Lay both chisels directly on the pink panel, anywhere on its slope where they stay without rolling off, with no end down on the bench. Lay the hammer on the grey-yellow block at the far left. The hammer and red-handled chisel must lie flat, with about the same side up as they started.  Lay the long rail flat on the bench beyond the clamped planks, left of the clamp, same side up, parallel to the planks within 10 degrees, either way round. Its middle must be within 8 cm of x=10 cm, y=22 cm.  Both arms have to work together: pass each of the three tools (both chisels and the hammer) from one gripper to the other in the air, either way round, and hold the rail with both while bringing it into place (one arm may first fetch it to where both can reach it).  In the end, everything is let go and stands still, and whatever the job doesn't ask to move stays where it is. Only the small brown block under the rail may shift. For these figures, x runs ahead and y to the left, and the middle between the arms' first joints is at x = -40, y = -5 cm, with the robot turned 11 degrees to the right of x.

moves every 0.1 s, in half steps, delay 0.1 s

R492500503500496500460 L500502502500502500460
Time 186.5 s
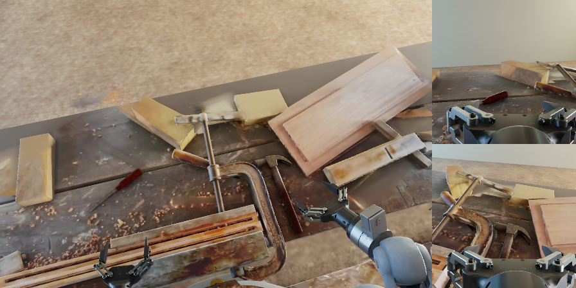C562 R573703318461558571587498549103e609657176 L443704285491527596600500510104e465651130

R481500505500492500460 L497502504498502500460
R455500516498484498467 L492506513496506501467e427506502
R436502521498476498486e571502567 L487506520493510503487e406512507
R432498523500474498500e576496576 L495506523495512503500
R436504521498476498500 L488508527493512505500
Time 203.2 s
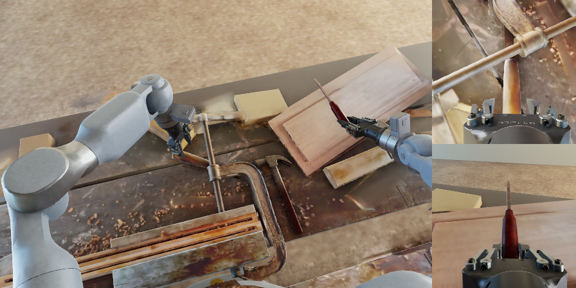C562 R620720389466559573590499543029e645619263 L480724359520598494468500405056e425623288

R519524507500506500490 Le502488502
R518520505
R514516502
R510514499
R508514501
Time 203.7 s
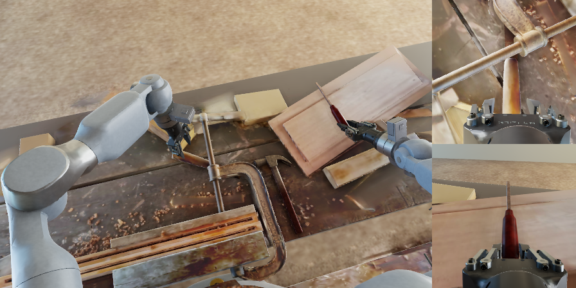C562 R623724390467559574591499541029e644623265 L480724359520598494468500405056e425622289

R506516499500502500490
R506514499
R506512499
R506508499
R508504499
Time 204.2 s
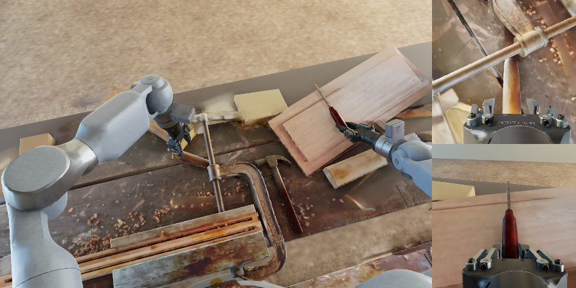C562 R622727390467559574591500541029e644624266 L480724359520598494468500405056e425622289

R508502501
R506502501
R504502499
R504500499
R506500499
R506500499
R506500499
R506500499
R506500499
R506500501
R504500501
hold
L500508500
L502514498
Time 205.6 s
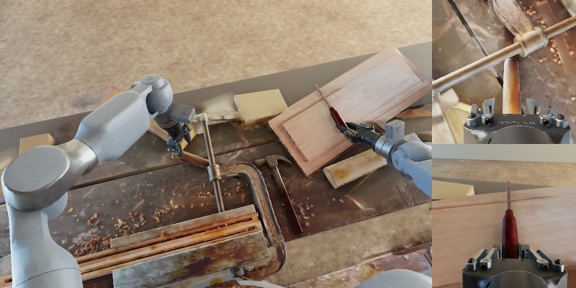C562 R623728390468559574591500540029e644624266 L480724359520598494468501405056e426623289

L505542495
L505568491
L502556488
L499536492498500500500
L500528500
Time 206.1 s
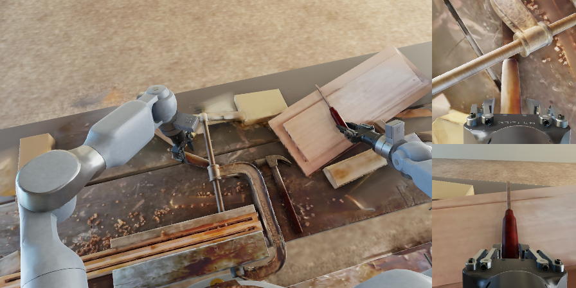C562 R623728390468559574592500540029e644624266 L482734358520598494468500405056e427627289

L500526498
L499516496
R500500500500500500534 L496506499500500500460
R500500500500500500534 L496504499500500500460
R500500500500500500531 L494504499500500500460
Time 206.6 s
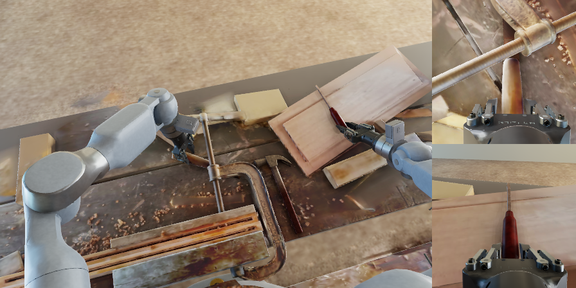C562 R623728390468559574592500540049e644624266 L483737358521598494467501405037e428629289

R500500500500500500513 L494504499500500502464
L494504499500500502464
L494504499500500502464
L494504499
L494504499
R503492496 L493504493500494500490
R503484494 L492502489500490500490
